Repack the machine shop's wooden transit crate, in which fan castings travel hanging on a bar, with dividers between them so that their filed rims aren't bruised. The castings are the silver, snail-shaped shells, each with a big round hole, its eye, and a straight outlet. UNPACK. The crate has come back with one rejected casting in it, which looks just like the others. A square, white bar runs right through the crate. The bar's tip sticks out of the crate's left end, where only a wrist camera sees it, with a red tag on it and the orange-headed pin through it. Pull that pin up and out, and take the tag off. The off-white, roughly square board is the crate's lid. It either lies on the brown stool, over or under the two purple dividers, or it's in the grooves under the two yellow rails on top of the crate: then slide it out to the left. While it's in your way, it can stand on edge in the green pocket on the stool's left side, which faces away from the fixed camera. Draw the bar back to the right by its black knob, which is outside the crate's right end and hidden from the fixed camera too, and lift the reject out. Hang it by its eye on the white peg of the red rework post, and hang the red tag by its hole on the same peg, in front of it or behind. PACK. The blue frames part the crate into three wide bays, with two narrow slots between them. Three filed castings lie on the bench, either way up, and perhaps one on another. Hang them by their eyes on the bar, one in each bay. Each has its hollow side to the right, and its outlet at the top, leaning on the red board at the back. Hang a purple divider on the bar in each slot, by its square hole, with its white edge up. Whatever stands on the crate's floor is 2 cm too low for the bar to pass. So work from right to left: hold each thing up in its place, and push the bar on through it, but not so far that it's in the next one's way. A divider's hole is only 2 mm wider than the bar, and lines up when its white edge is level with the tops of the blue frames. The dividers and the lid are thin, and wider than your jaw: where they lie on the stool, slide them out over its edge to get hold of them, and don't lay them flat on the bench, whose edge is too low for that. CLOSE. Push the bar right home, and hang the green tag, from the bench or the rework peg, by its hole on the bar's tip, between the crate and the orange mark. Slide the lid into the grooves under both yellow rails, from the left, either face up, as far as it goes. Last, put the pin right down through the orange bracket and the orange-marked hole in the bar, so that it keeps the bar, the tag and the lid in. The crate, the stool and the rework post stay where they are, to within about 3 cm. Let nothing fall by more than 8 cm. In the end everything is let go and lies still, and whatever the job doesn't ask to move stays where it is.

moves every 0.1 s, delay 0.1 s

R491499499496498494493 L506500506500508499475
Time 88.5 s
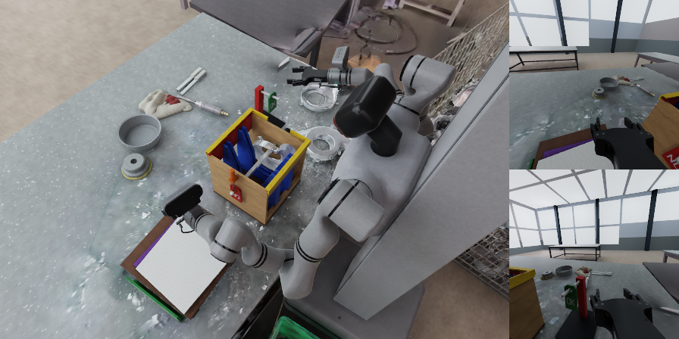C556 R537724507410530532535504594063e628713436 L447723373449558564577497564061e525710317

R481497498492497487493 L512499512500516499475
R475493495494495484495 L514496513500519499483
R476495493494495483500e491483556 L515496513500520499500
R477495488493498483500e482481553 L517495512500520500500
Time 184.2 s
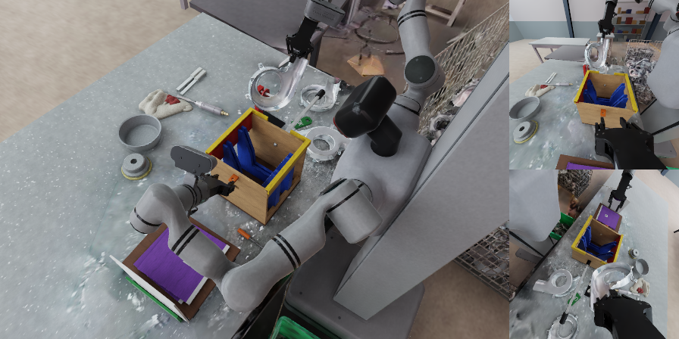C556 R532678471464592483407466515003e608628485 L483701376532570564590500455044e497659294

R510516520502486509498
R510516518502486510498
R512516516503487511498
R513517515503488511498
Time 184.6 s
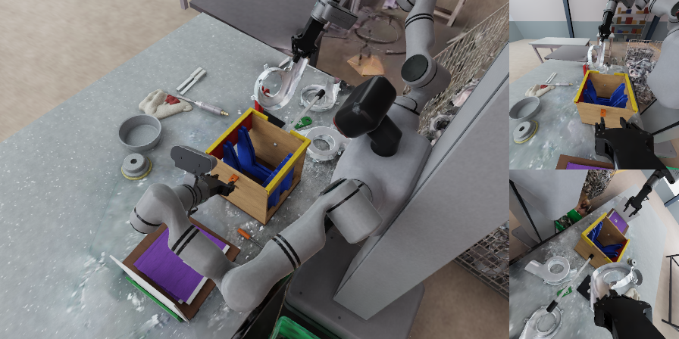C556 R537686479454586477413451490003e621636487 L483701376532570564590500455044e497659294

R514516512503489510498
R513515509502491508498
R510512505501492507498
R504506503500496504498
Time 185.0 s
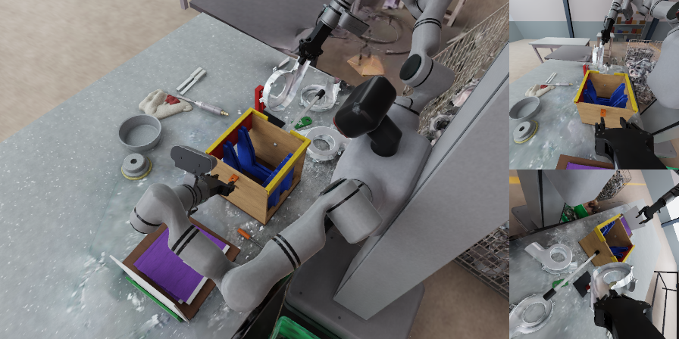C556 R542691482449582474421443476003e629642487 L483701376532570564590500455044e497659294

R503505502500497503498
R503504502501496504498
R504506502501497504498
R503504501501497504498
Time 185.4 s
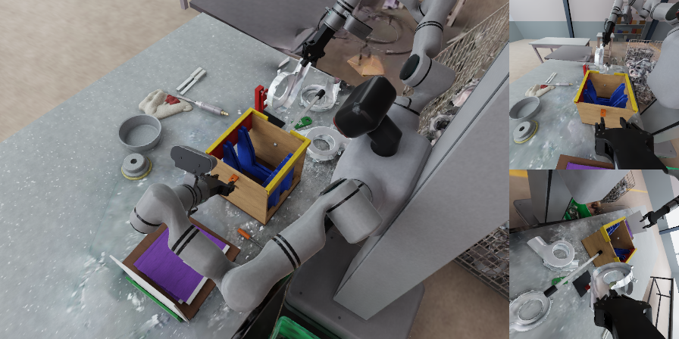C556 R544693483447580473425440472003e633645487 L483701376532570564590500455044e497659294

R504504502501497504498
R504504502500496504498
R503504501500497504498
hold
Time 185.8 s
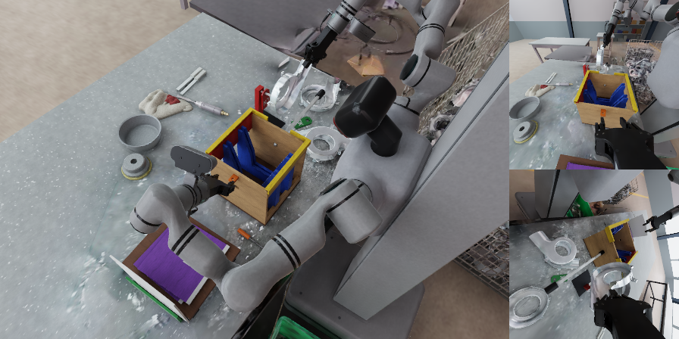C556 R546695484444578471429438467003e635648486 L483701376532570564590500455044e497659294

hold
R498498500
R498498500
R498499500
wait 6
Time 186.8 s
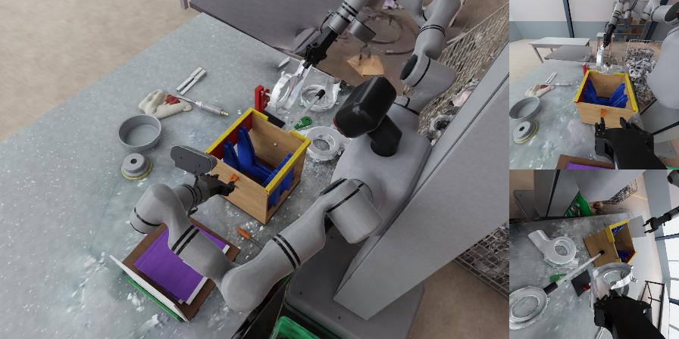C556 R545695484444577471430437467003e637650485 L483701376532570564590500455044e497659294

hold
R502511498500501501498
R503522497500501502498
R505532498
R503534499499501501498
R501536500
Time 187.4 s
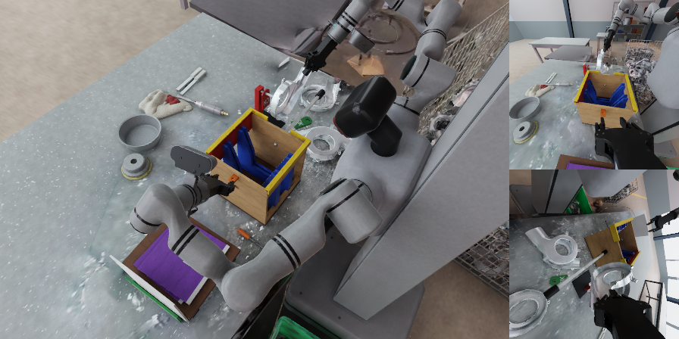C556 R546705483441576472431435467003e639656484 L483701376532570564590500455044e497659294

R499537501
R492529507497500503498
R487521514494500505498
R484516517493501505498
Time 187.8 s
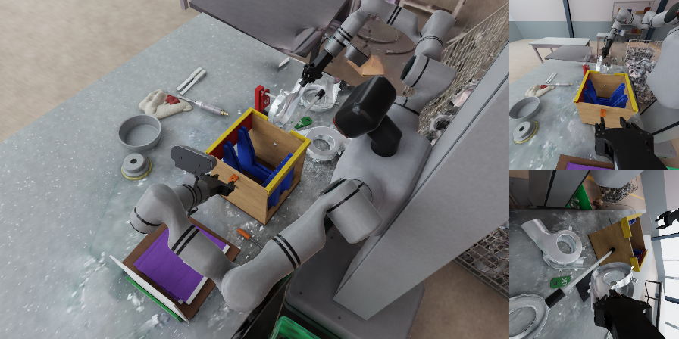C556 R543718487439573469434431470003e637665484 L483701376532570564590500455044e497659294

R483514515493500505498
R485513513493500506498
R488513509493500506498
R493509503495499504498
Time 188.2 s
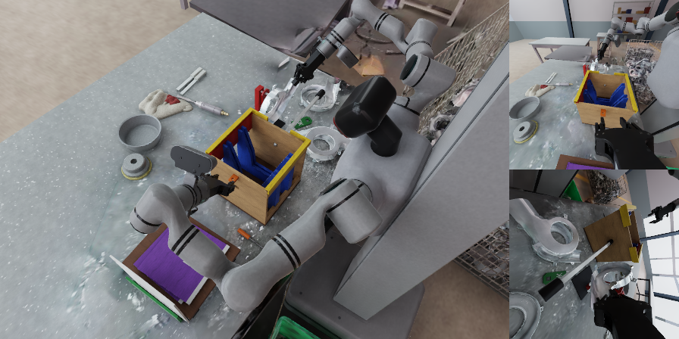C556 R538723494433565464439424476003e629672485 L483701376532570564590500455044e497659294

R496507501496499504498
R497507501497499505498
R497509502497500504498
R497504499498500502498
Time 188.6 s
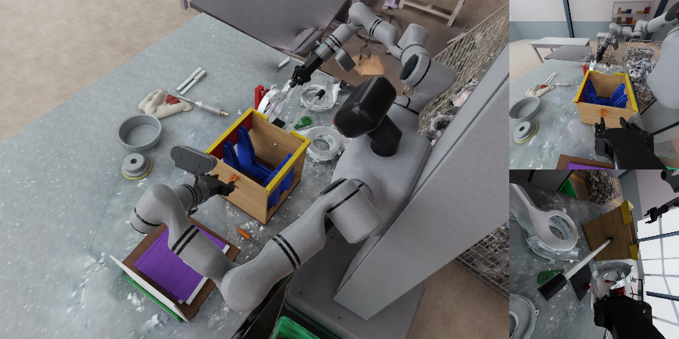C556 R537727495430559461444420479003e625676485 L483701376532570564590500455044e497659294

R498502499498500502498
R498503501498499503498
R498506501497499503498
R497504500497499503498
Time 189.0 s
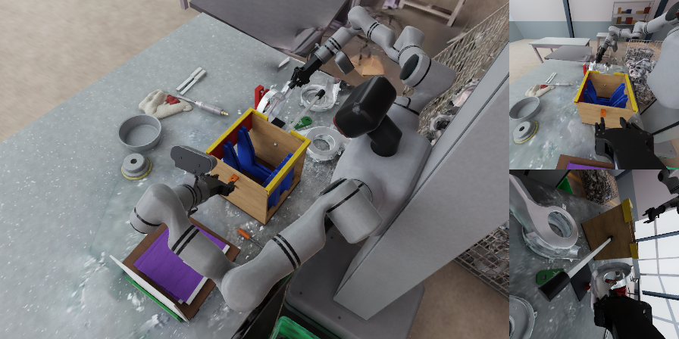C556 R536729496428556460447418481003e622677484 L483701376532570564590500455044e497659294

R498504500498500503498
R499503499
R500501498
R501501498
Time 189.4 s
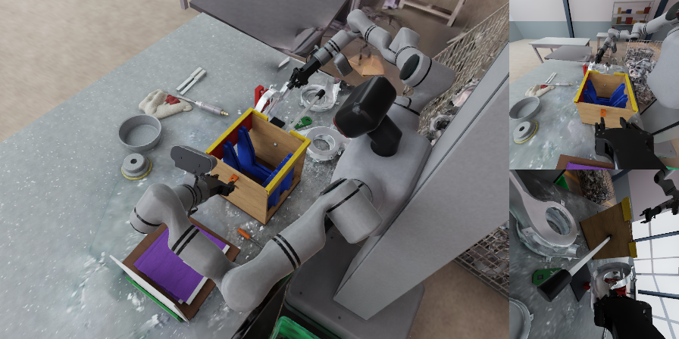C556 R535730497426553459449416482003e620678484 L483701376532570564590500455044e497659294

R501501498
R501501498
R501501498
R501501498
R501501498
R501501498
R501500498
R501500499
hold
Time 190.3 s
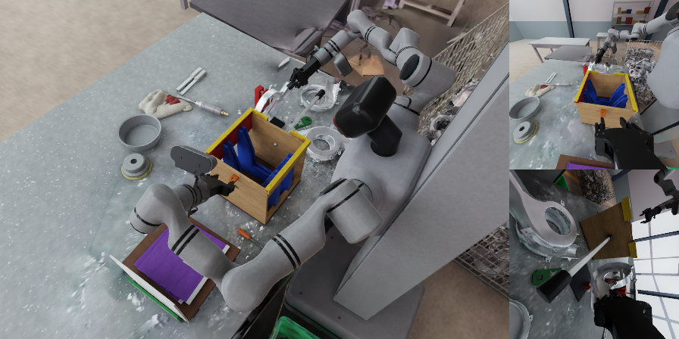C556 R535730497426553459449416482003e620678484 L483701376532570564590500455044e497659294

hold
hold
hold
R501500499500499500521 L504489509502504502482
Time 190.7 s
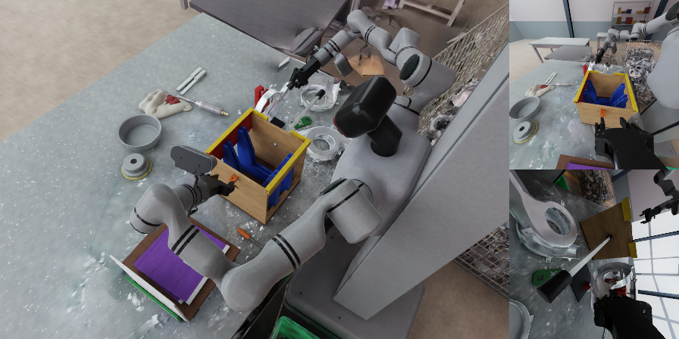C556 R535730497426553459449416482003e620678484 L483701376532570564590500455044e496659295

R501500499500499500521 L507478519503507503482
R500500500500500500517 L509471525504509503487
L506483515503506502500
R507496505 L507483514503505502500
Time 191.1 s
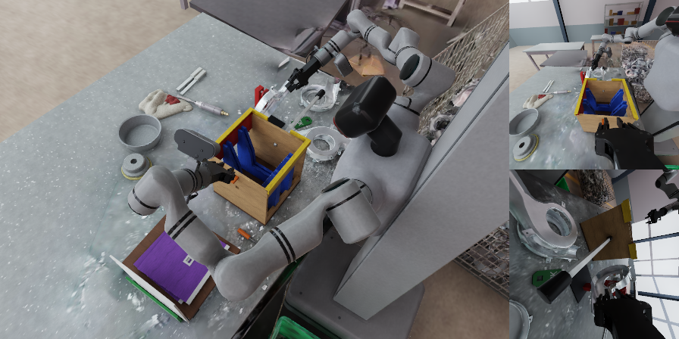C556 R536730496426553458449416482023e620677485 L486692383536569564585505447026e493656301

R515491510 L509477518503507502500
R519487513 L512470523505509503500
R512491509 L508482514503505502500
R515493503503497499500 L508483513503505502500
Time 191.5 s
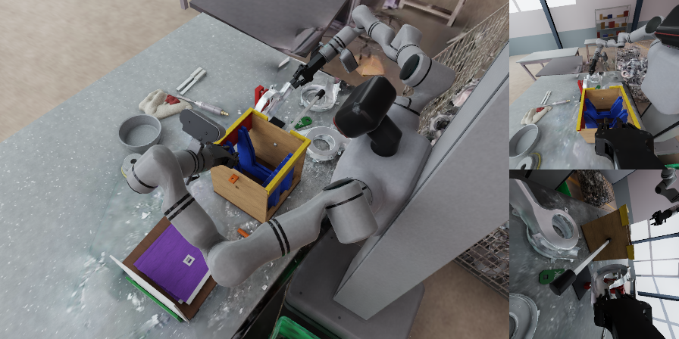C556 R541726499426553458449416482023e621675486 L489684390539567564580510441026e490653305

R522493499505492499500 L510477517504507503500
R528492498505491498500 L513471522505508504500
R516495500503495499500 L508482513503505502500
R515497498504495499500 L509482513504505502500e495498515
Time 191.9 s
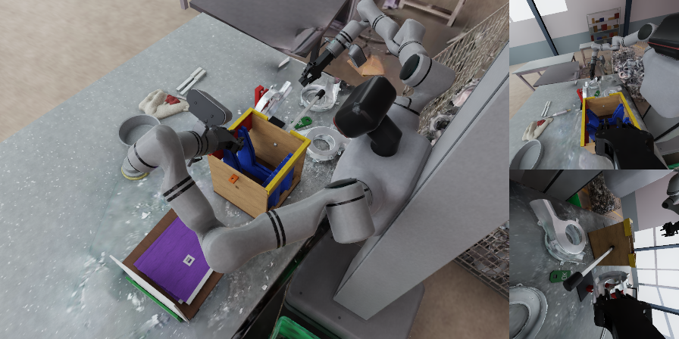C556 R549724497432556453451417472023e622672487 L493676396541565564574517435026e488650311

R519499494505492498500 L511477516505506502500
R524499493506489498500 L515471521506508503500
R515499497504494499500 L509482512503505502500
R513499498504494499500 L511482512504505502500
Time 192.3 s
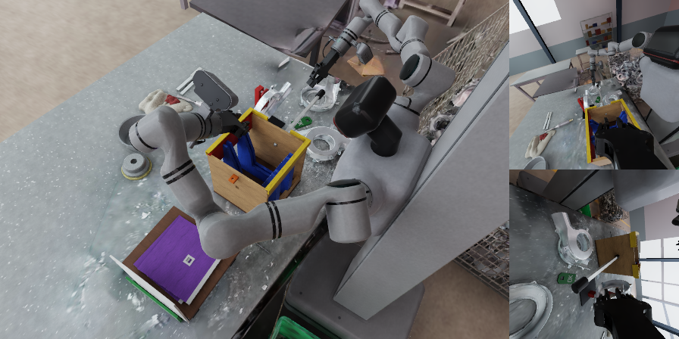C556 R556723494439561449454420461023e623669487 L497667402544562564568523431026e486647318

R518500496505491499500 L513477515505506502500
R522501495506490498500 L516470519507508503500
R513500498504494499500 L510482512504505502500
R518503497505492499500 L505494504
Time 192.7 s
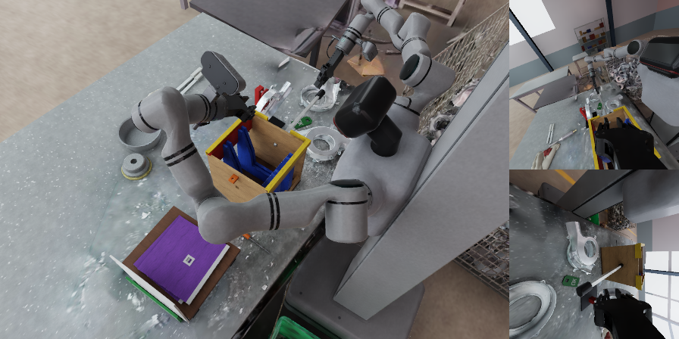C556 R562723492446564446459424450023e624667487 L502658408547559565562530427026e486644322

R525506494507486499500
R530509495509484499500
R527510497509484499500
R526514499509484499500
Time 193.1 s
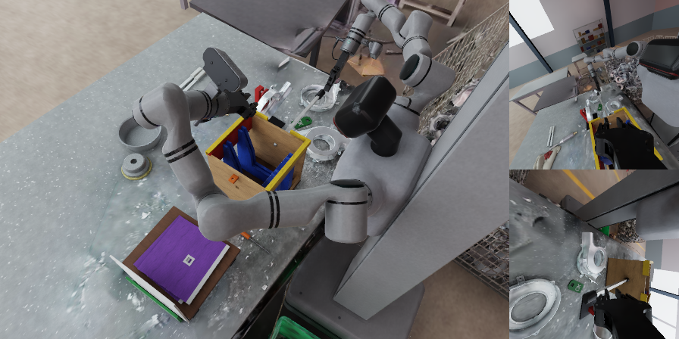C556 R574728489460572443474432432023e625666488 L502658408548559565562530427026e486644323

R524515500509484500500
R522516502509484500500
R522517504509485500500
R519518506510485501500
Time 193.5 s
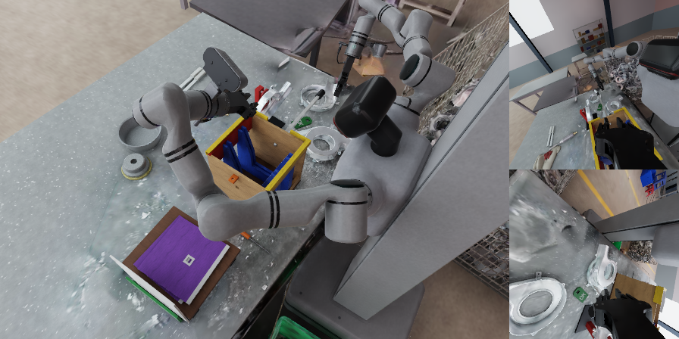C556 R582733489472578444491439421023e626665488 L502658408548559565562530427026e486644323

R518519508510484501500
R518519511510484501500
R515518512510485501500
R513517512509485501500
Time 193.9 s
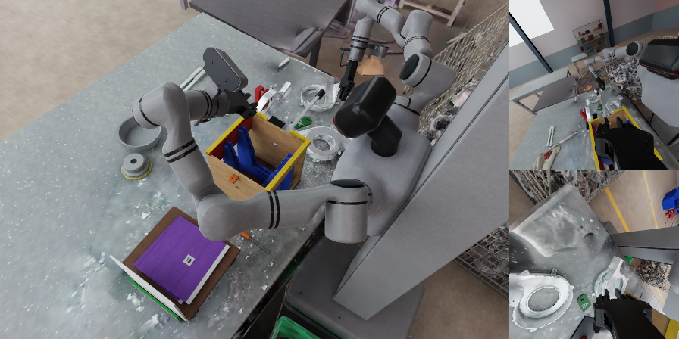C556 R590742493484585451515453413023e626666487 L502658408548559565562530427026e486644323

R513516513509484501500
R510515515510484502500
R508514516510484502500
R509514517509484501500
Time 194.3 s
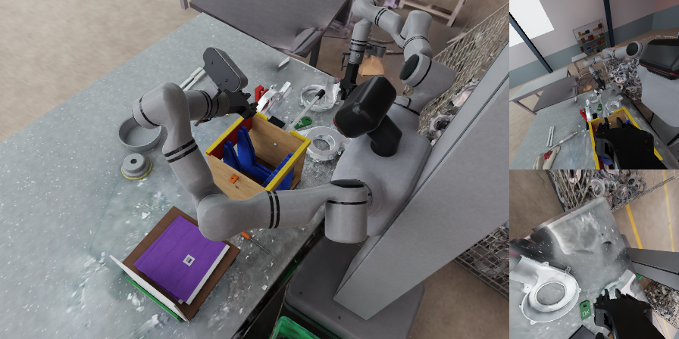C556 R593747498492590458535463414023e626666487 L502658408548559565562530427026e486644323

R507513518509484502500
R503512519509484502500
R504511519509484502500
R502510520509484502500
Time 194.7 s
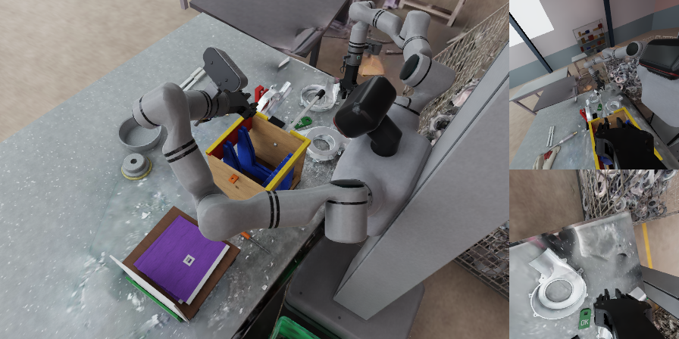C556 R596752505498595468556475421023e626666487 L502658408548559565562530427026e486644323

R501510520509484502500
R500510521509484502500
R498510521509483502500
R497510521509483502500
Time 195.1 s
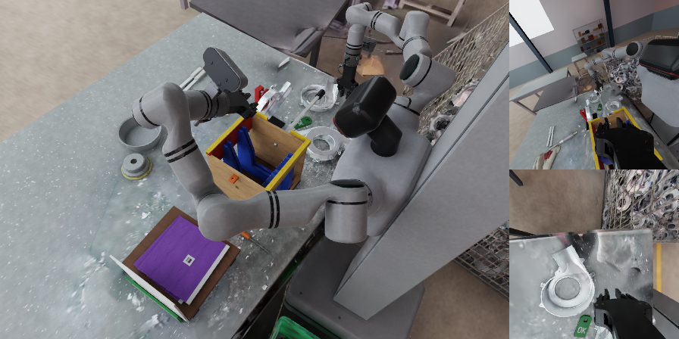C556 R596756513502598480574485435023e625666487 L502658408548559565562530427026e486644323

R495509521509483503500
R496509519508485503500
R498508516507488502500
R498507513505491501500
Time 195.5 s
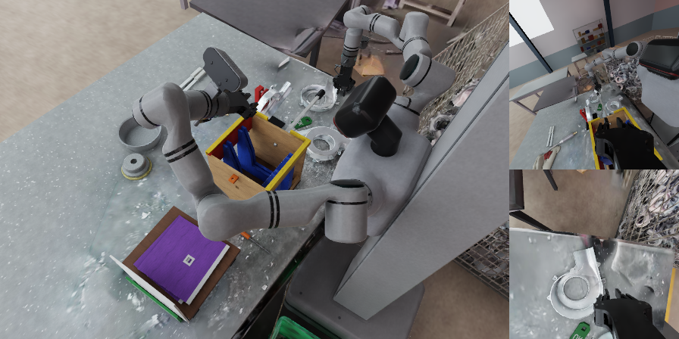C556 R595759520501600491588495452023e626667487 L502658408548559565562530427026e486644323

R499504508503495501500
R498503507503496501500
R498503508503495501500
R499503509503495501500
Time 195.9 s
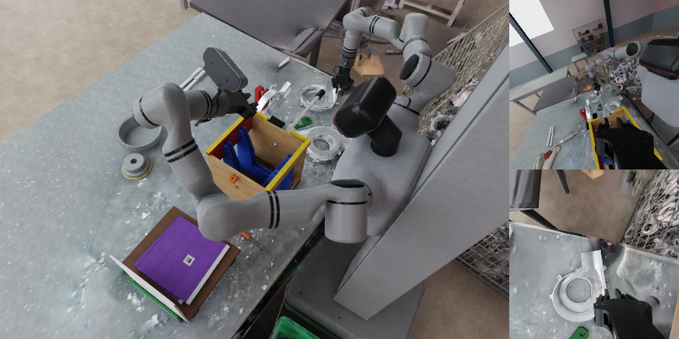C556 R594760523501600495591497460023e626668487 L502658408548559565562530427026e486644323

R499503508503495501500
R498503507503495501500
R499503507503495501500
R499502505502497500500
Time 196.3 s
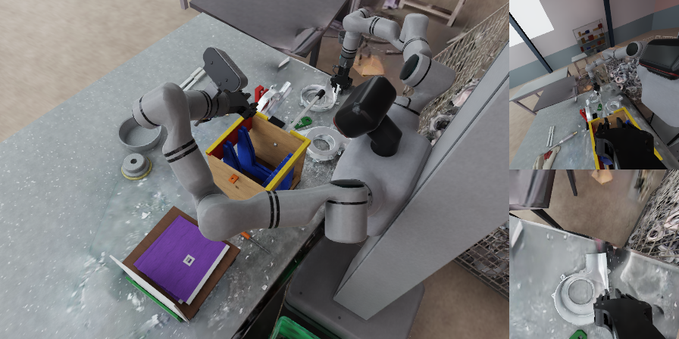C556 R593761525500600499594500467023e626668487 L502658408548559565562530427026e486644323

R500501503
hold
hold
hold
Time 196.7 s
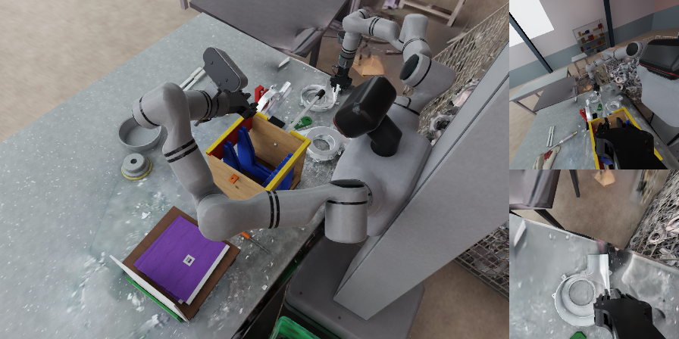C556 R593761526500600500595500467023e626669487 L502658408548559565562530427026e486644323

hold
R500508501500498501500
R499515500500497501500
R499512499
R499510499
R499511501501499500500
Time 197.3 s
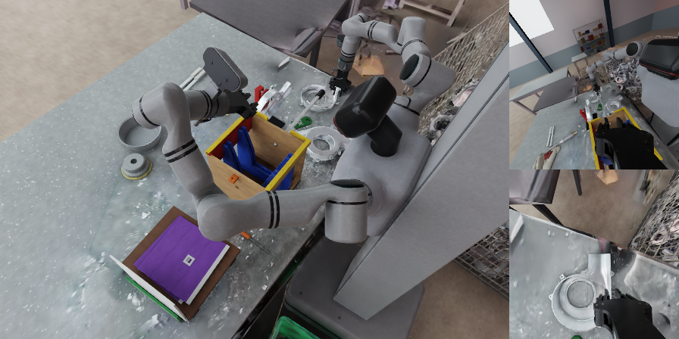C556 R593766526500600500595500470023e625671486 L502658408548559565562530427026e486644323

R499512500
R499507500
R500505500
R499506500
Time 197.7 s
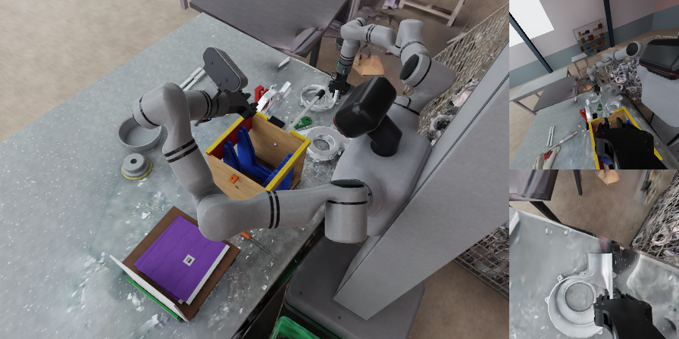C556 R593770526500600500596500471023e624673486 L502658408548559565562530427026e486644323

R500508500
R500508500
R499507501
R499504501
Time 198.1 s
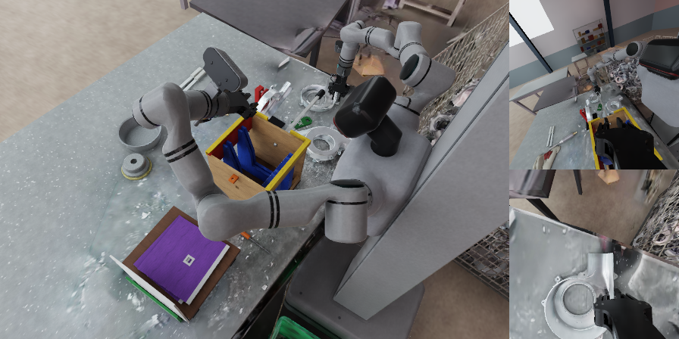C556 R593772526500600500596500471023e623674486 L502658408548559565562530427026e486644323

hold
hold
hold
R500500500500500500477
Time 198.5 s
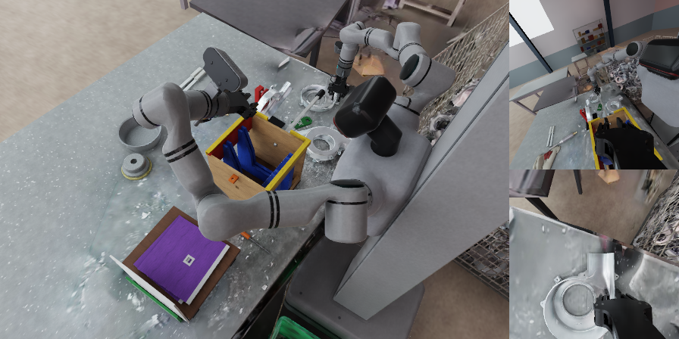C556 R593773526500600500596500471018e623674486 L502658408548559565562530427026e486644323

R500500500500500500477
R500500500500500500487
hold
hold
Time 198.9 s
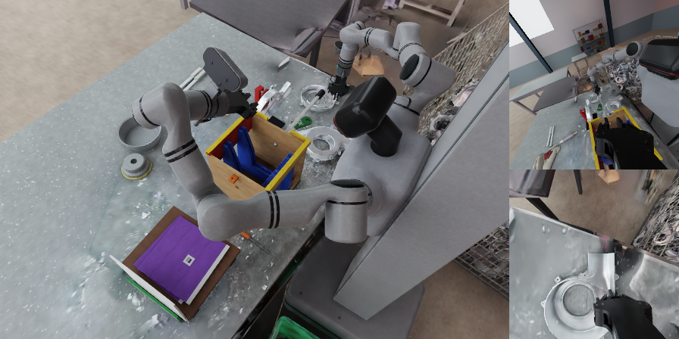C556 R593773526500600500596500471005e623673486 L502658408548559565562530427026e486644323

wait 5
R500485500
R500469500
R502457499498507499496
R503454497497514497496
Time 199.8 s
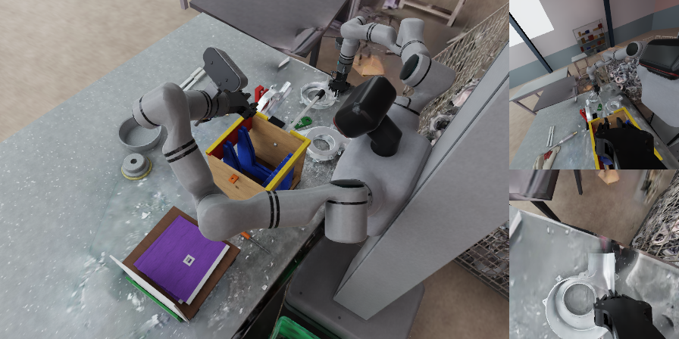C556 R593763525500600498594499467005e625669487 L502658408548559565562530427026e486644323

R501456495497517497496
R498460494497518497496
R499463491496518497496
R496463490495518497496
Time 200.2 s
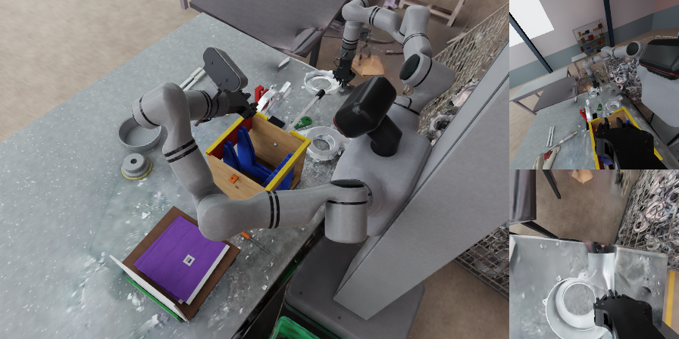C556 R594748521505600492582491443005e624661489 L502658408548559565562530427026e486644323

R495465487495518497496
R493466485495518497496
R491468482495517497496
R489470480495517497496
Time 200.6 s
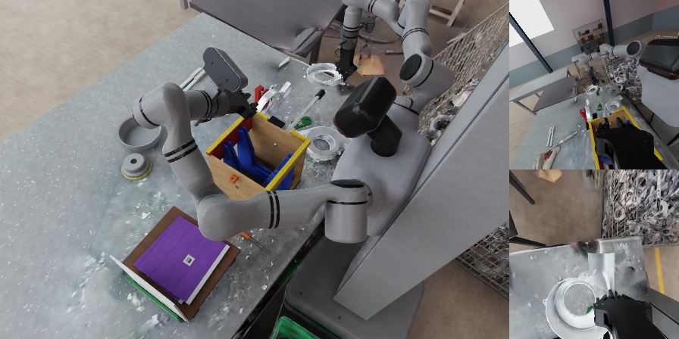C556 R592735515506598482562482424005e621655490 L502658408548559565562530427026e486644323

R486472476494517497496e491494501
R485473474494517496496
R484477472494517496496
R481478469493516496496
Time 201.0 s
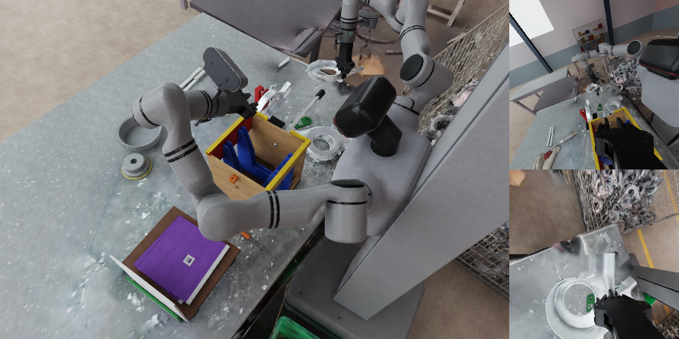C556 R586725504506596472538472412005e617652490 L502658408548559565562530427026e486644323

R481480470493515497496
R480482471494514497496
R486487478496509498496
R485488478496509498496e497490500
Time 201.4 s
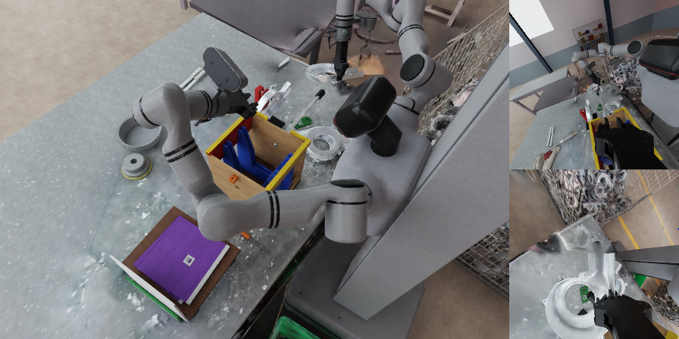C556 R579718493504593464518464409005e615651490 L502658408548559565562530427026e486644323

R483487474495512496496e496488500
R483486479496510498496
R483487479495510498496
R481486475495512497496
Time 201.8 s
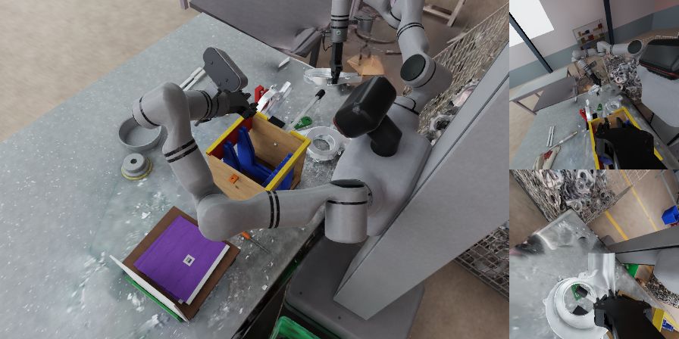C556 R573713484502590457499457410005e613649490 L502658408548559565562530427026e486644323

R483488477495509498496
R483488478495509497496
R480487475494513496496e494491499
R483489479495509498496e497490499
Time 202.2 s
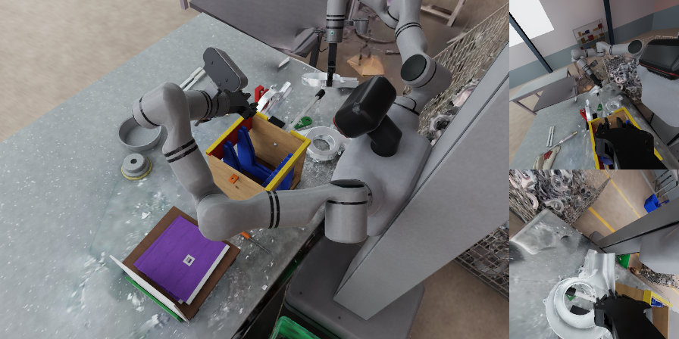C556 R566709474500586450481450415005e610648490 L502658408548559565562530427026e486644323

R482487482495510498496
R479485478494513495496
R483488481495509497496
R483488482495509497496
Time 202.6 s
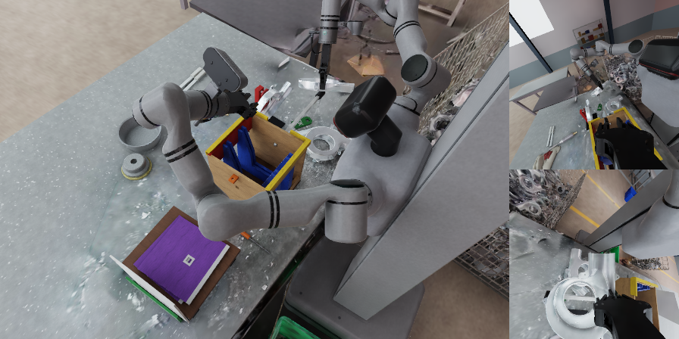C556 R559704466496583444466446423005e608646490 L502658408548559565562530427026e486644323

R479486478493514495496
R483489483495509498496
R484488485495509498496
R479485481493514495496
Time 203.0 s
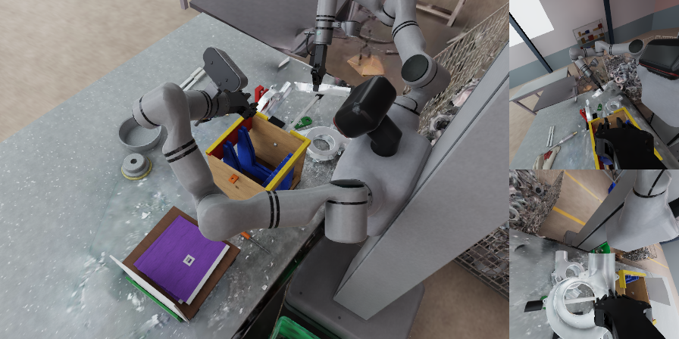C556 R553700460491579439449444435005e606646490 L502658408548559565562530427026e486644323

R474482478491515495496
R475483480491515495496
R474483482491515494496
R474484482491515494496
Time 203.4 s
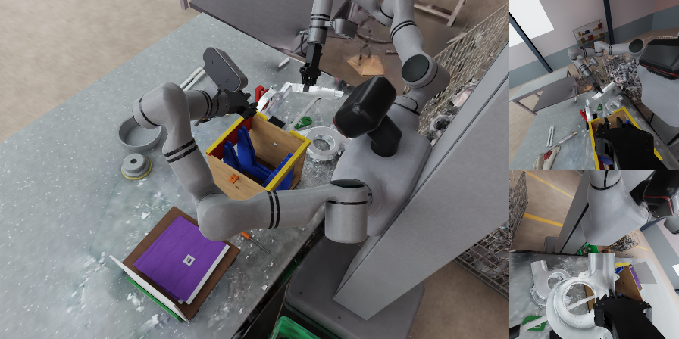C556 R542693452483572433431443456005e604646489 L502658408548559565562530427026e486644323

R473484482491515494496
R474486483491515494496
R473487484490515494496
R473488484490514494496
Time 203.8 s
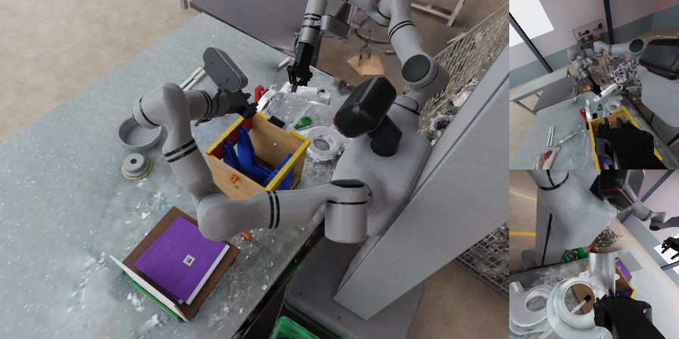C556 R531688446474565429418446482005e601646489 L502658408548559565562530427026e486644323

R472489484490514493496
R472489484490514493496
R471490484491515493496
R470491484491515493496
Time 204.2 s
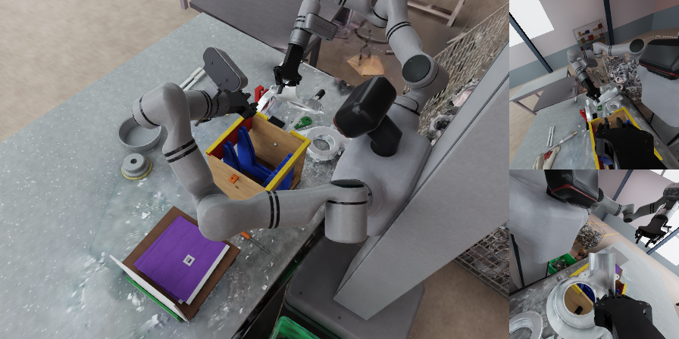C556 R518684440463558427410457511005e598647488 L502658408548559565562530427026e486644323

R469493484490514493496
R469494483490514493496
R471495483491513493496
R476495486492510494496
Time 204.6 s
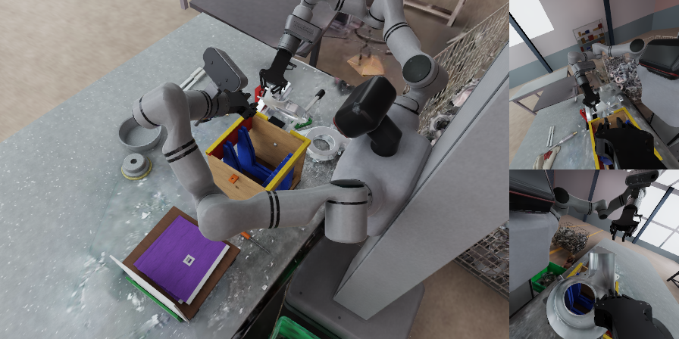C556 R507683434455554428411471534005e596647488 L502658408548559565562530427026e486644323

R480496489494508496496
R488496493496504498496
R491496493497503498496
R490497494497505497496
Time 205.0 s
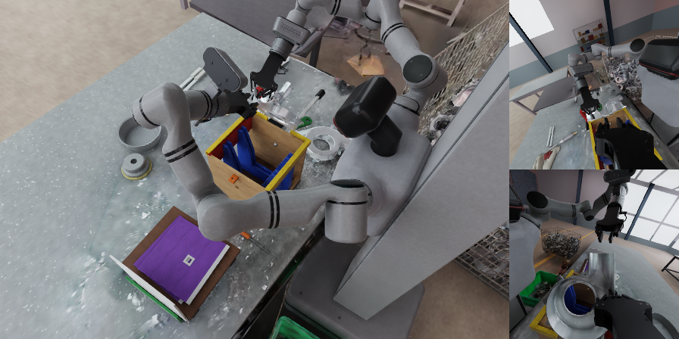C556 R502683432453552429412477541005e593647487 L502658408548559565562530427026e486644323

R490497493497504498496
R492498495497503499496e496505499
R492498495498503499496
R492498496498503498496
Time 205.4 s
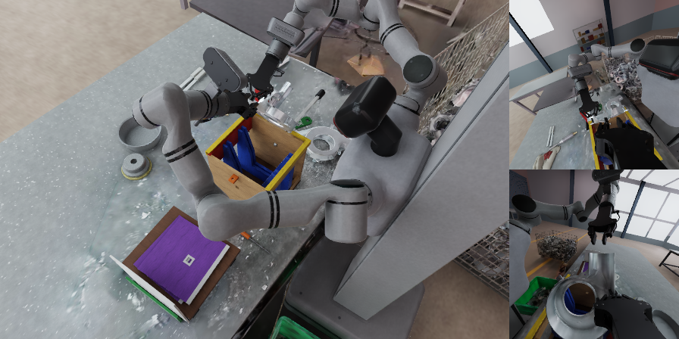C556 R498682430450551430414481547005e592647486 L502658408548559565562530427026e486644323

R493497496498503498496
R493497496498503499496
R496498497
R498498498
